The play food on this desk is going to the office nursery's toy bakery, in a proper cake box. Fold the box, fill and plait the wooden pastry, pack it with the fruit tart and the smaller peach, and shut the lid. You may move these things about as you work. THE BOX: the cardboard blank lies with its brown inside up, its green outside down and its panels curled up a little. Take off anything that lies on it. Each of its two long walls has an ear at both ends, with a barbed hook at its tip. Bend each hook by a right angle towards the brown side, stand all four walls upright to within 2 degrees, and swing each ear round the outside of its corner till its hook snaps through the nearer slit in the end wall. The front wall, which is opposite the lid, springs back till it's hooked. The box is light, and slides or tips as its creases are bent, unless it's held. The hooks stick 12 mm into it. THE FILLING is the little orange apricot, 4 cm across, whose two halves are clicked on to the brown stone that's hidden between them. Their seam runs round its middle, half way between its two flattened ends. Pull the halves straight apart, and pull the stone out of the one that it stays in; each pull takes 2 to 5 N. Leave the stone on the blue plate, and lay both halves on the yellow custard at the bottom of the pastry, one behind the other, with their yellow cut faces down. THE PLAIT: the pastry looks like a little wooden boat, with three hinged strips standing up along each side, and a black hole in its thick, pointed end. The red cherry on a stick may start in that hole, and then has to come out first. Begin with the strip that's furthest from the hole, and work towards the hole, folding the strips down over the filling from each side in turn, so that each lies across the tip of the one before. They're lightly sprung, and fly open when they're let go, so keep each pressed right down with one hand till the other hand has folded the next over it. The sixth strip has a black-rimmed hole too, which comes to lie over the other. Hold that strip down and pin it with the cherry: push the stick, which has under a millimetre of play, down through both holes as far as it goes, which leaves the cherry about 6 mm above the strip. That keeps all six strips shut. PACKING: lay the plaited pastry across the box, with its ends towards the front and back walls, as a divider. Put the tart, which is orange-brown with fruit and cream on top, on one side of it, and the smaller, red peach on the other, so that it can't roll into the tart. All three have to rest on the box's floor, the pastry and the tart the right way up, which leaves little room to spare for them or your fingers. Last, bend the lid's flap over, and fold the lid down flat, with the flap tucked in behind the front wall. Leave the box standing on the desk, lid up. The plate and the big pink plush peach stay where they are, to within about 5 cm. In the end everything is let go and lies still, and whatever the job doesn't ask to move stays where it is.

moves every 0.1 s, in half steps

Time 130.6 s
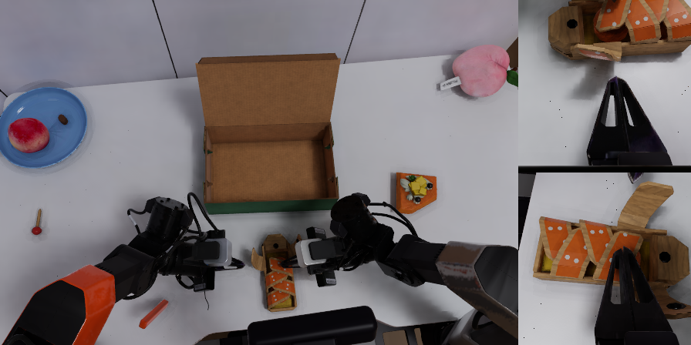C570 R510706278418556487484499599000 L492708278580559497500496400000

R503508496 L506480517511500495500
R503508496 L506480517511500495500
R503508496 L506478517511500493500
R503508496 L504478517511500493500
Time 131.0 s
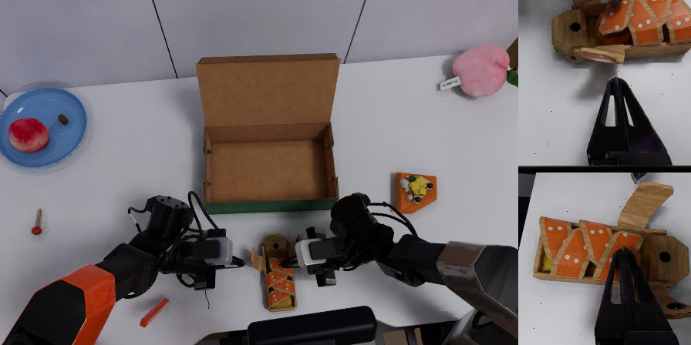C570 R510706278418556487484499599000 L493707279581559498500497400000

R503508496 L502484512508498497500
R503508496 L501490508
R503508496 L501494504
R503508496
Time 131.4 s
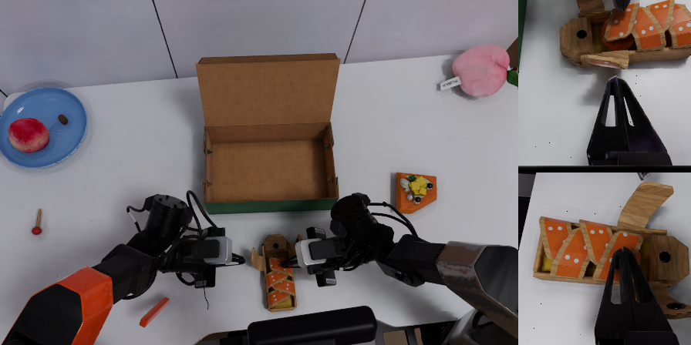C570 R510706278418556487484499599000 L493705280582558500500500400000

R503508496
R503508496
R503508496
R503508496 L510498501
R503508496 L520496501
R503508496 L532490501
R503508496 L540486502
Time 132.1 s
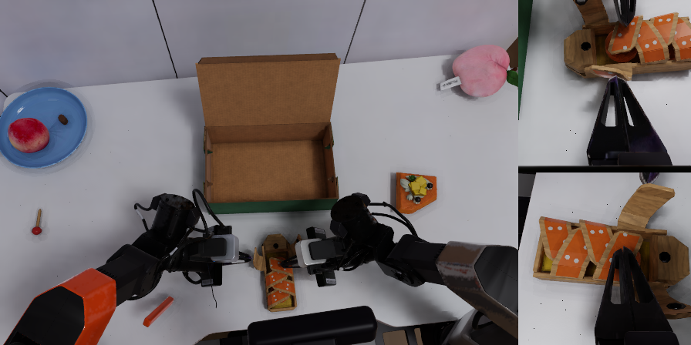C570 R510706278418556487484499599000 L497704280582558501501501400000

R503508496 L546490502
R503508496 L546496502
R503508496 L535502499
R503508496 L527510498
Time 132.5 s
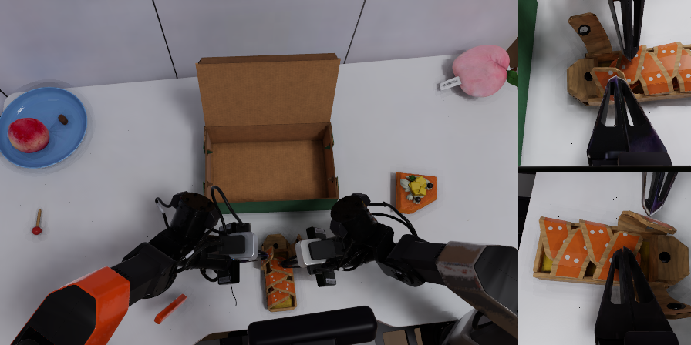C570 R510706278418556487484499599000 L504702281582557501501502400000

R503508496 L521516497
R503508496 L517520496
R503510496 L508514497
R503508496 L503516494
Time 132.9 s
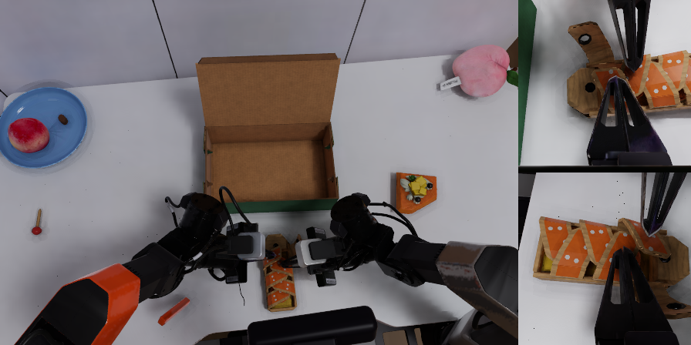C570 R510706278418556487484499599000 L507704282582557502500502400000

R503508496 L503520496
R503508496 L503524494
R503508496 L501526494
R503508496 L499522494
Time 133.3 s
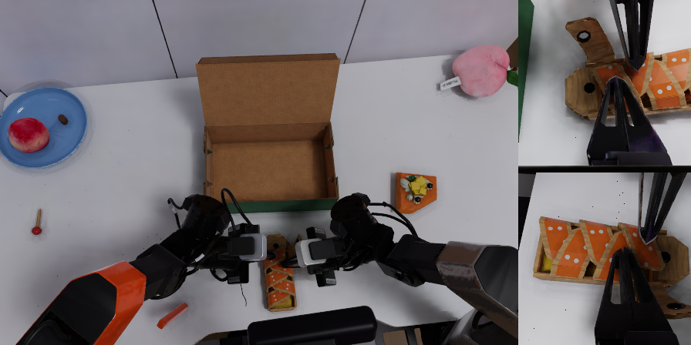C570 R510706278418556487484499599000 L508706282583556502500503400000

R503508496 L499516494
R503508496 L499512494
R503508496 L499512494
R503510496 L497512494
R503508496 L497512494
R503508496 L499510494
R503508496 L499510494
R503508496 L497510494
R503508496 L499510494
R503508496 L499508494
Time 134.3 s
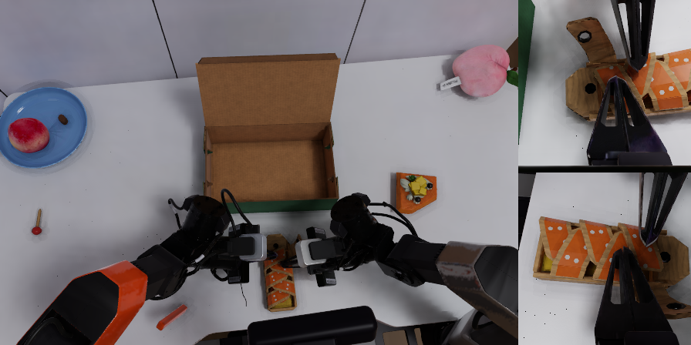C570 R510706278418556487484499599000 L508706282583556502500503400000

R503508496 L497508495
R503508496 L499508494
R503508496 L499508494
R503508496 L499508494
R503508496 L499508496
R503508496 L499508494
R511486495 L499508494
R517464494 L499508496
R549458499 L499508494
R571452510505500505500 L499508494
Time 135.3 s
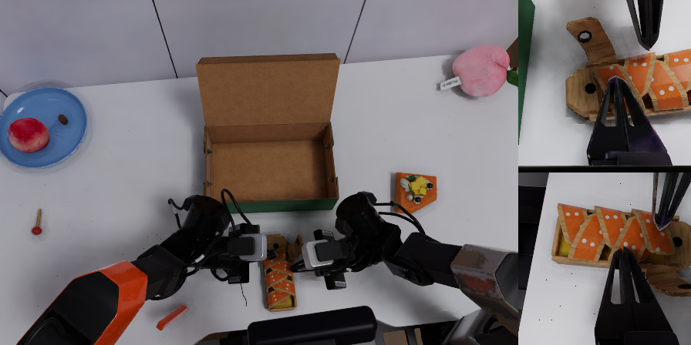C570 R516705276421560483482503598000 L508706282583556502500503400000

R579470541505504507500 L497508494
R576490561505506507500 L499508494
R533510567503508505500 L499508494
R492516559502508502500 L499508496
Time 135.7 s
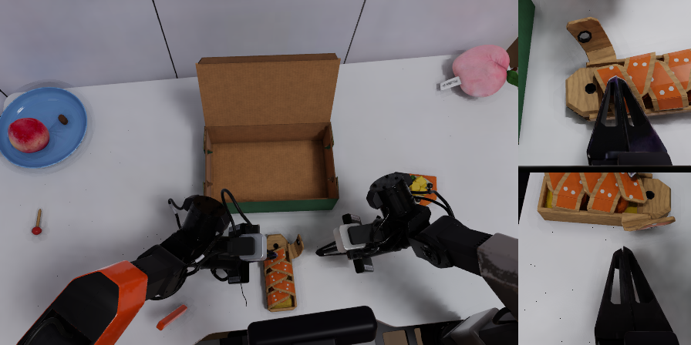C570 R527705284420558486483501599000 L508706282583556502500503400000

R481510534 L499508494
R490502515 L499508494
R497492508 L499508496
R497488506 L499508494
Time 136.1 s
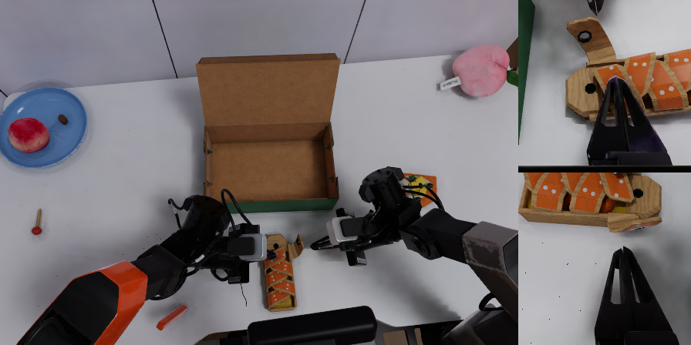C570 R525707286420559485483502599000 L508706282583556502500503400000

R497486506 L499508494
R497486506 L499508494
R497490506 L497508494
R499492504 L499508494
R500496502 L499508494
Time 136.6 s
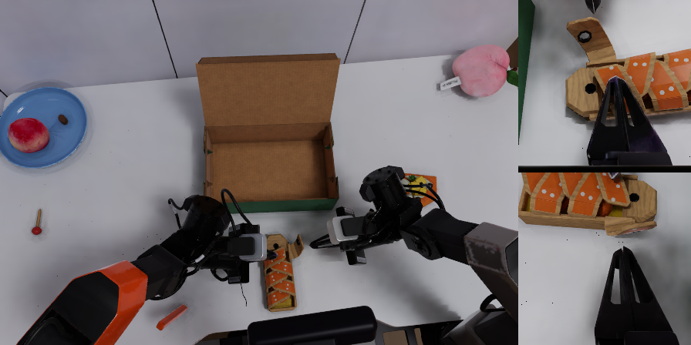C570 R525706287420558486483500599000 L508706282583556502500503400000

L499508494
L499508496
L499508496
L499508494
R490498499 L499508494
R480496499 L497508494
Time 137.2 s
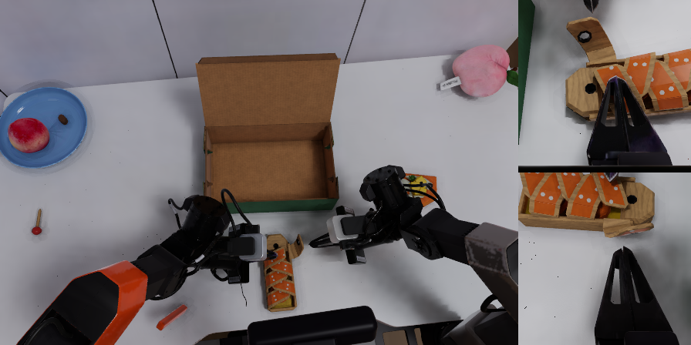C570 R524705287419558487484500599000 L508706282583556502500503400000

R468490498 L499508496
R460486494 L499508496
R453490491 L499508494
R453496491 L499508494
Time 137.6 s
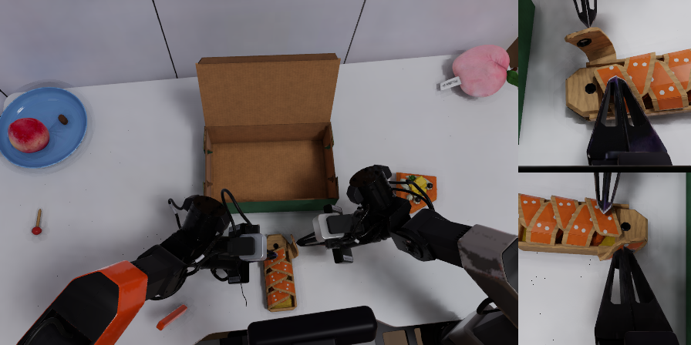C570 R517702287419557488485500599000 L508706282583556502500503400000

R463502491 L499508496
R473512490 L499508494
R479518491 L497508495
R481520491 L497508495
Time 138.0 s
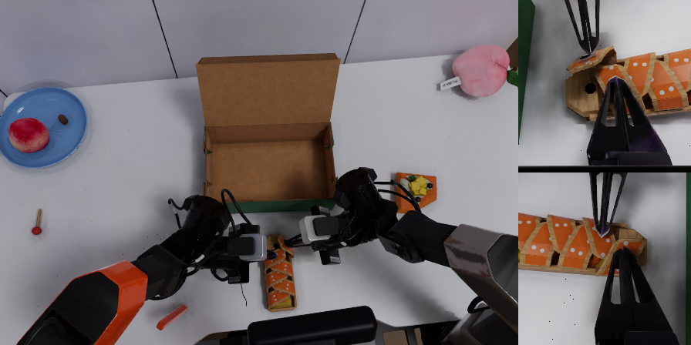C570 R512703287418557488484499599000 L508706282583556502500503400000

R489516492 L499508494
R495518493 L499508494
R497520494 L499508494
R499522494 L499508496
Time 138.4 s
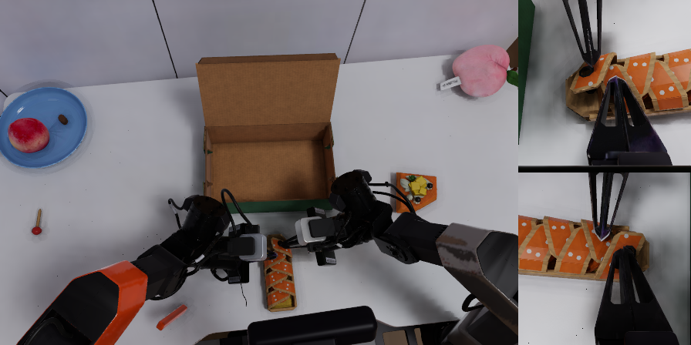C570 R511705287418557488484499599000 L508706282583556502500503400000

R499524492 L499508496
R499520492 L497508494
R501516492 L499508496
R501510494 L499508496
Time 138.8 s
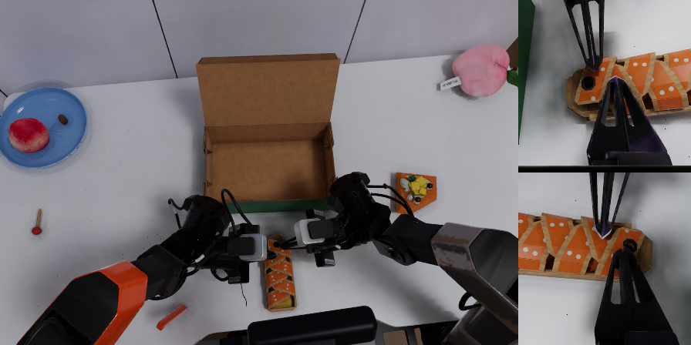C570 R510706286418556488484499599000 L508706282583556502500503400000

R501510494 L497508494
R501510494 L499508494
R501510494 L499508496
R501510494 L499508496
R501510494 L499508494
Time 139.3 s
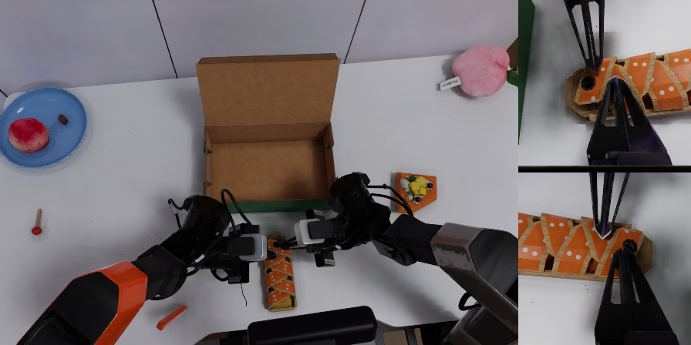C570 R510706286418556488484498599000 L508706282583556502500503400000

R501508494 L499508494
R501508496 L497508495
R501508496 L499508494
R501508496 L499508494
R501508496 L499508496
R501508496 L497508495
R501508496 L497508495
R501508496 L499508494
R501508496 L499508494
R501508496 L495492495
R501508496 L490476497
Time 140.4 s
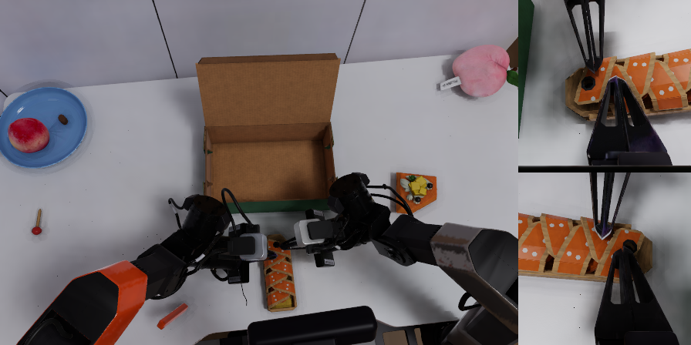C570 R510706286418556488484498599000 L508706281582557501500501400000

R501508496 L456466494
R503508496 L428456496
R503508496 L413462514480466499514
R503508496 L414472524459436502506
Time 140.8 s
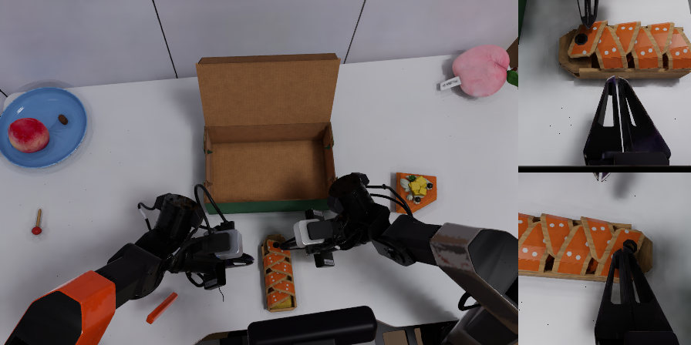C570 R510706286418556488484498599000 L494703280579561502513486402005

R503508496 L412484524451424503500
R503508496 L412484524453424503500
R503508496 L412484526456424500506
R503508496 L413484526456422498506
